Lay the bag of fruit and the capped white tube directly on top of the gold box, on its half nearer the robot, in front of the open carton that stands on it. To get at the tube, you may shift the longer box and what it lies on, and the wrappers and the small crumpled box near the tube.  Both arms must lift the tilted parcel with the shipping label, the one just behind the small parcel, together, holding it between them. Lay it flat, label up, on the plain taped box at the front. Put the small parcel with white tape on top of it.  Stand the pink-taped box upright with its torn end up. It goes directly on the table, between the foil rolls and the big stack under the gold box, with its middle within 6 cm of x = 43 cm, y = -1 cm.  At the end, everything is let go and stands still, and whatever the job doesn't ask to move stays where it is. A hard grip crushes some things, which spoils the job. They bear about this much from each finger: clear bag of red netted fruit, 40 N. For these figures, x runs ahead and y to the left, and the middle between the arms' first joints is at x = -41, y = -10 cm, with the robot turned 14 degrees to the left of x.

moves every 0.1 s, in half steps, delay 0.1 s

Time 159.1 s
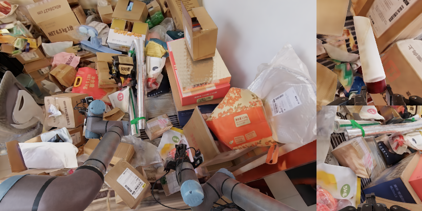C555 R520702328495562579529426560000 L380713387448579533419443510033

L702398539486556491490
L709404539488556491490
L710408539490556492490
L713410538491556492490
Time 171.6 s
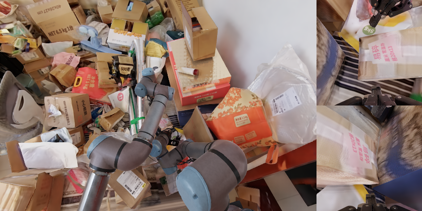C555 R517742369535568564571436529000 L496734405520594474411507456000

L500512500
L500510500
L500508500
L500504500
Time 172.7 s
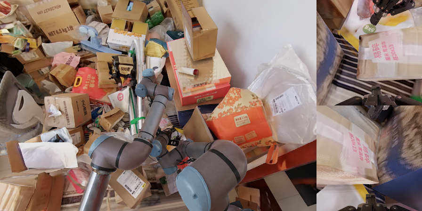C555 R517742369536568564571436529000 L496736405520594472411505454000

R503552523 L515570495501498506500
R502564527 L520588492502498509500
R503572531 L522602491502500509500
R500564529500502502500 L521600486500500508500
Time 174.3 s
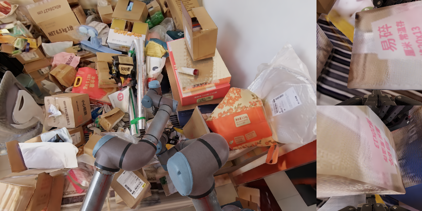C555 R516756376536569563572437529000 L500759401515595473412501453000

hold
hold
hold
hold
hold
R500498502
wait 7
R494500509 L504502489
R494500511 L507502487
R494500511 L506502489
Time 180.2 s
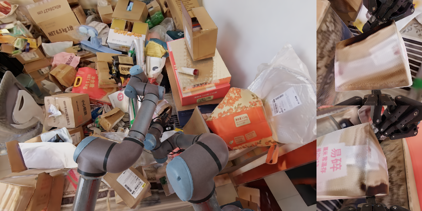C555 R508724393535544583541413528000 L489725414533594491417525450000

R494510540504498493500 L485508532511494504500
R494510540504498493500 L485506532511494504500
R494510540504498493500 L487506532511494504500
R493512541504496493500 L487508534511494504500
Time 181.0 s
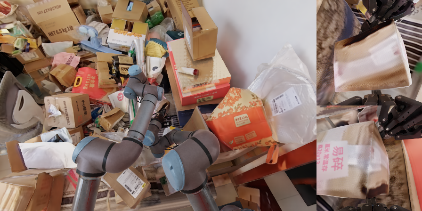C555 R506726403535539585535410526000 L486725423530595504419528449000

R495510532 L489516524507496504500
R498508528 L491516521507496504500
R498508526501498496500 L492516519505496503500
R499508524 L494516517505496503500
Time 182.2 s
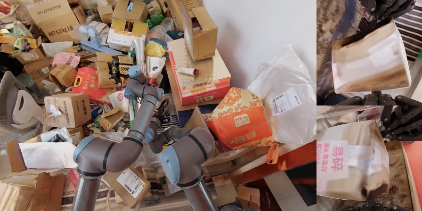C555 R505727410535535587531408525000 L483726429527595513420530447000

R498506510 L498512508
R500506510502500498500 L498512508502498500500
R500506510 L499512506
R500506510 L499512506
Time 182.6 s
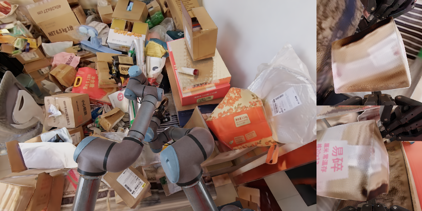C555 R505727411535535587530408525000 L482726430527595514421530447000

R500506510 L497512505502498502500
R500506510 L497512505
R500506510 L497514505
R500506510500500498500 L499514506502498502500
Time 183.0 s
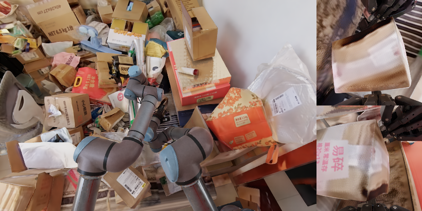C555 R504727412535534587530408524000 L482726431526595515421530447000

R500506510 L501512506
R500506508 L501512504
R501504504 L502512502
R501504504 L502512500
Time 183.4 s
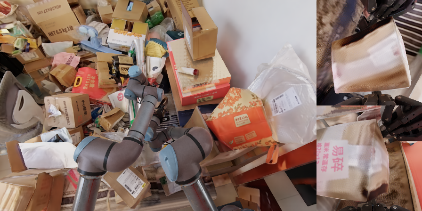C555 R504728413535534587529407524000 L482726432526595516421530446000

R502504502 L502514498
R502504502 L502512498
R502504500 L502510498
L502506498
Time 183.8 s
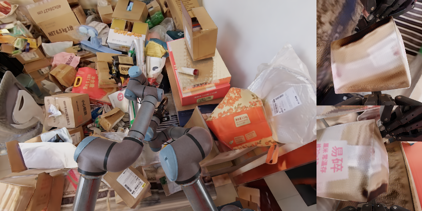C555 R504728414535533587529407524000 L482727432525595516421530446000

L502506498
L502504498
L502504498
L502504498
L502504498
R500510500 L502512498
R500518500 L502520498
R501522504 L503524503
R502522509 L505526507
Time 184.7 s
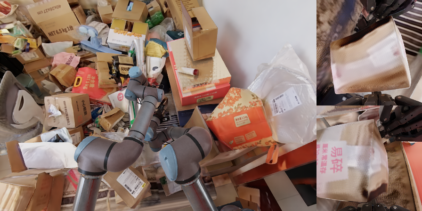C555 R504729414535533587529407524000 L482728432525595516421530446000

R505518513 L508524512
R506516518 L509522516
R508514520 L510520519
R508512520 L510518519
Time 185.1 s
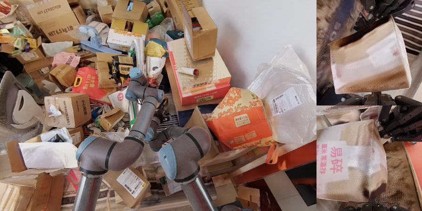C555 R505731415535533587529407524000 L482731434525595516421530446000

R505510515 L509514514
R504508511 L506510510
R501506506 L505508505
R502504502 L503506503
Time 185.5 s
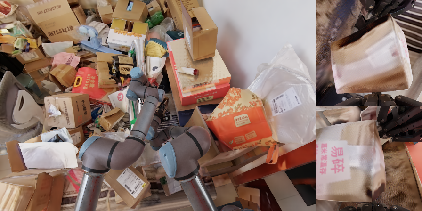C555 R506732417535533587529407523000 L483732436525595516421530446000

R500504502 L502506500
L502504498
L502504498
L502504498
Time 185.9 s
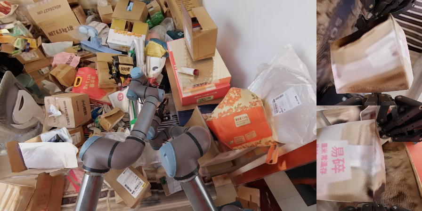C555 R506732417535533587529407523000 L483733436525595516421530446000

R505504497 L502504498
R508504491 L502504498
R513502486 L500504502
R515500479 L495502503
R513494470 L490502506
R510488463 L488500510
R505486458 L487484505
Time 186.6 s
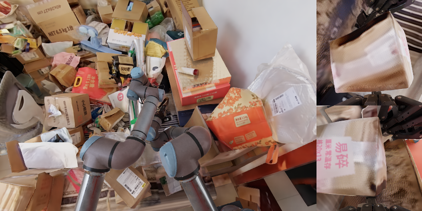C555 R508733415535534587529407524000 L483733436525595516421530446000

R502484453 L487468501
R499484455 L487440493
R499484455 L488414487
R498486461 L488404487
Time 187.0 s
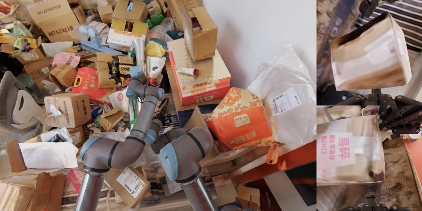C555 R508731410535534587529407524000 L482731436525596515421529446000

R499488467 L490406490
R499490477 L491432492
R499494485 L493454496
R500494492 L494470499
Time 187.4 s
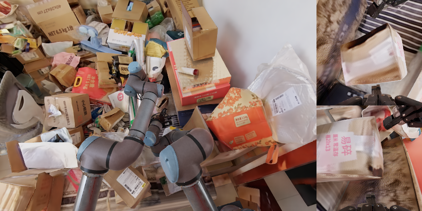C555 R508730406535534587529407524000 L481720435525596515421529446000

R499496496 L496480499
R500496498 L496486501
R500496498 L496488501
L496490501
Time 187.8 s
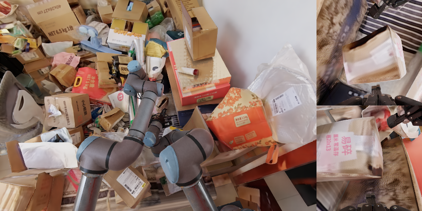C555 R508730406535534587529407524000 L481719435525596515421529446000

L496492501
L498496500
hold
hold
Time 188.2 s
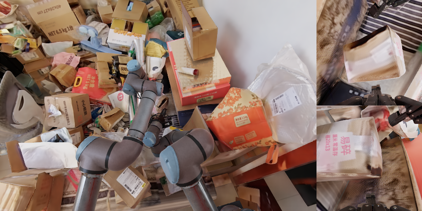C555 R508729405535534587529407524000 L481718435525595516421530446000

hold
L502506500
L502504500
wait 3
R502502482500498502500 L501496496498496500500
R504502464499498506500 L500490490497492497500
R508502424497496514500 L504482474489484496500
R514498388495494522500 L505474458485476493500
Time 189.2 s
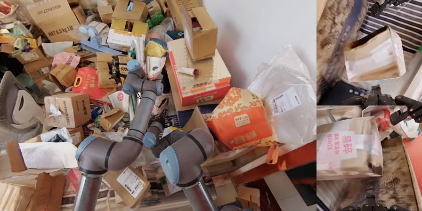C555 R508730404535534587530408524000 L481718434525595516422530445000

R519500347494494529500 L511472431477468491500
R522500314493494533500 L514480405472460490500
R524500294490496537500 L522496378467456491500
R524502282490496539500 L527508356463454490500
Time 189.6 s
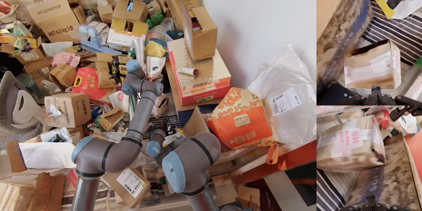C555 R510730387529540587539412527000 L482715427527596511430527433000

R523502280488498538500 L531520339461454492500
R522504282488500538500 L534530325460456494500
R522504286486502538500 L536538313458458495500
R521506290486504536500 L538542304458458497500
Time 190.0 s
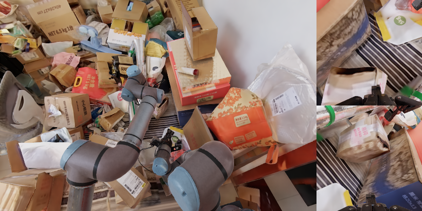C555 R513730358520549585553422532000 L486718407530596499447516416000

R520508292484506535500 L541544292455460499500
R520508292482506535500 L542546284455460501500
R520510294480508535500 L542544278454460504500
R519510296480510537500 L543544274452462506500
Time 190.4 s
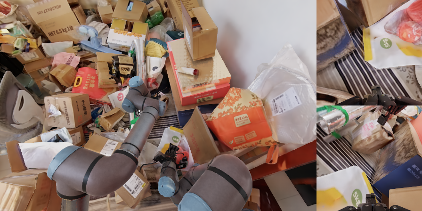C555 R514731336515556582564431535000 L491723385531594488461502408000

R519510299478510536500 L543540272451462508500
R520512302476512536500 L543538270451464508500
R519512306472514535500 L541536270453464510500
R521514308470514534500 L542534268452466512500
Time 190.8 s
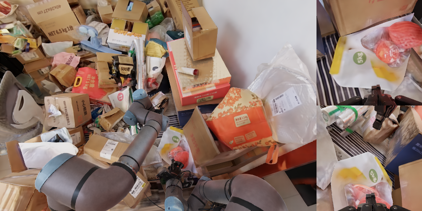C555 R516732312509565576574445538000 L496728358531591474476482405000

R520514310468516534500 L541534270452468514500
R520516312466516534500 L541532270452468516500
R519514326467516532500 L538528285455472517500
R518514340467516530500 L535526301459474518500
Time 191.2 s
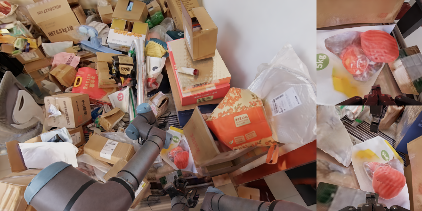C555 R518734290503575566584462539000 L501733331531587461490462408000

R516512370472512525500 L529520338468480516500
R514510399477510520500 L521516372475484513500
R510508433485508513500 L514510415484490509500
R507504459490504506500 L507504448489494506500
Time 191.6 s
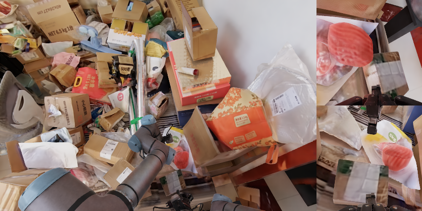C555 R520735272497583556590477538000 L505736309529582451503448415000

R505504478495502503500 L504500472493496503500
R503502488 L501498486
R501502494 L500498492
L499498496
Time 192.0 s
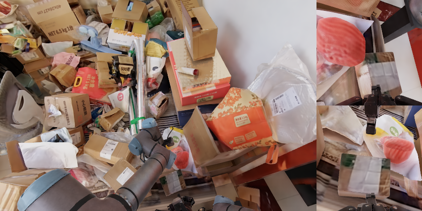C555 R520735269497584555590479538000 L506736306529581449505445416000

hold
hold
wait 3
R500512502 L502514500
R499526504 L502528498
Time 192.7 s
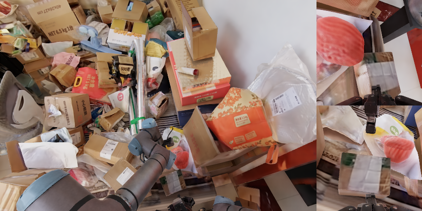C555 R521736269497584555590479538000 L506736305529581449505445417000

R499556506 L503558495
R498582510 L504586493
R496604511 L504608489
R496620511 L504624489
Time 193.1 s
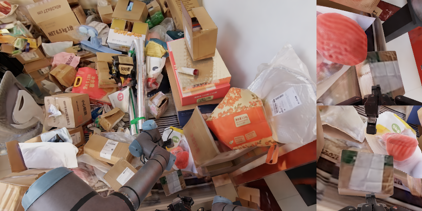C555 R520741270496584555590479538000 L506741305529581449505445416000

R497614514 L505616485
R497604516 L506606481
R495574522 L507578477
R493548525 L510552473
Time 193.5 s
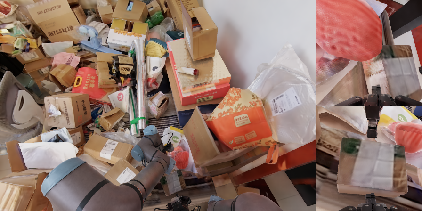C555 R519756271496584555590479538000 L507756303529581449505445416000

R493526521 L507530479
R495514515 L505516485
R498506510 L504510491
R499504506 L501506494
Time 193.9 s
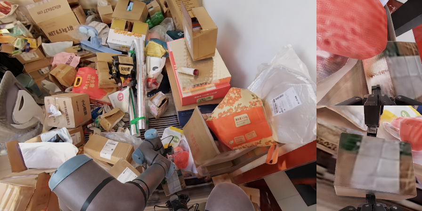C555 R519759273497584554590479538000 L508759301529581449505446416000

R499502504 L501506496
L501506496
L500504498
L500504498
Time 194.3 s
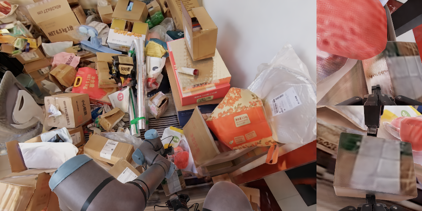C555 R519759274496584554590479538000 L508759301530581449505446416000

R497500503 L501504496
R497500505 L501504494
R497486505 L501492494
R499472506 L501478494
R499444504498500502500 L499452494
R499420504 L499426496
R499388504498498502500 L499394496496498501500
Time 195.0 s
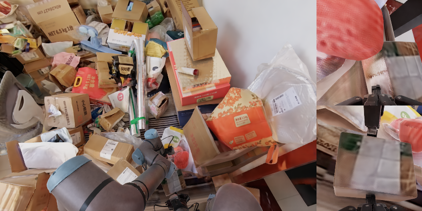C555 R519757274497584554590479538000 L508757301529581449505446416000

R499362504496498501500 L499368496494498501500
R497336503496496501500 L495344495492496500500
R493318503494496501500 L491328494492494500500
R489306502491494502500 L483318492490494500500
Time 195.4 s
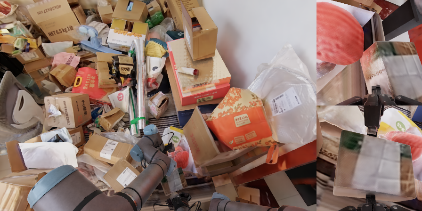C555 R518740274496585552589480540000 L507740300529580448506444417000

R485298501491494502500 L477314491488492499500
R484294501489492502500 L473312490487492501500
R482292500489492502500 L472310490487492501500
R471296500489492502500 L462316488485490501500
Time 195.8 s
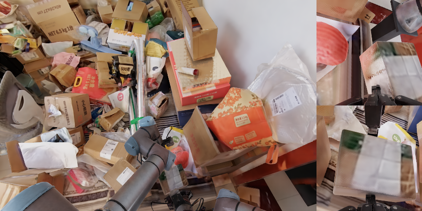C555 R516717274494588548588482544000 L504718300531578445509441420000

R463302500489492502500 L452320488485490501500
R434316500487490503500 L423336487484490501500
R408332501485490503500 L397350486482488500500
R384348499483488502500 L372366485482488500500
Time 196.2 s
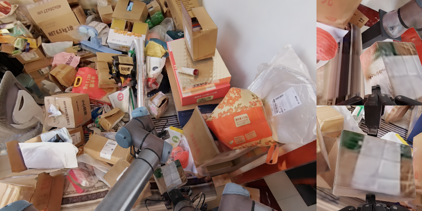C555 R510694274491590543587486548000 L497697299533575442512436424000

R365362500483488502500 L354378485482486500500
R349394500483488502500 L340410484482488500500
R338424500483488502500 L329438486482488500500
R332462501485490501500 L325476487484490501500
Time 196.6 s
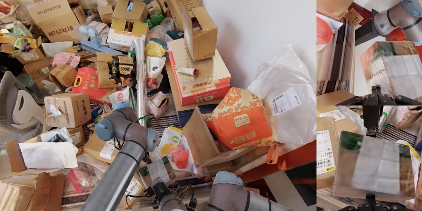C555 R496680273489593536584490553000 L482685298535571439516431429000

R328490500485490501500 L323502486484490501500
R340508500487492501500 L337518487485492501500
R354518501489492502500 L351528488487492501500
R379518501491494502500 L377526490489494502500
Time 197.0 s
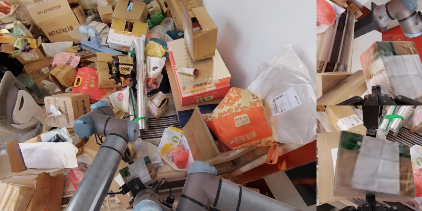C555 R474678273487595529582494557000 L459684296538567436519427435000

R402518501494496501500 L399524493492494500500
R432512502 L432516494494496501500
R456506503 L458510497
R475504503 L478506497
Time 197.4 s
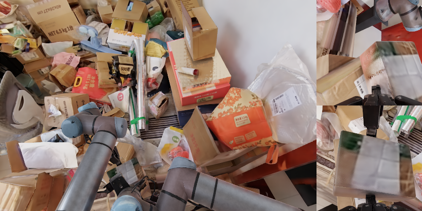C555 R464680273487596526581495559000 L449686296539565435521425437000

R487500505 L490504498
R493500505 L496502499
R495498505
R497498503
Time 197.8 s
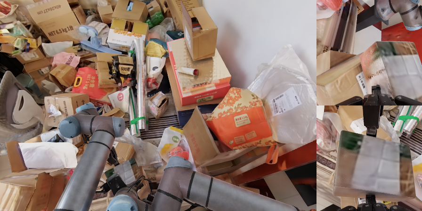C555 R462680273487596526581496559000 L447687296539565435521425438000

R497498503
R497500503 L500502498
R497502503 L500504498
R497504505 L500506498
R497506505 L500508498
R499506506 L500510498
R499508504 L500510498
R499506504 L500508498
R499506504 L500508498
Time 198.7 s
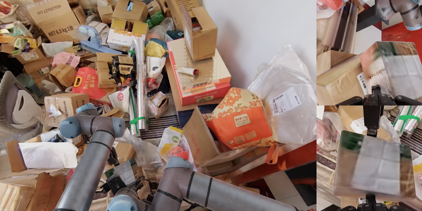C555 R462681273487596526581496559000 L447688296539565435521425437000

R499506506 L500508498
R499506506 L500510498
R499508506 L500510498
R499508506 L500510498
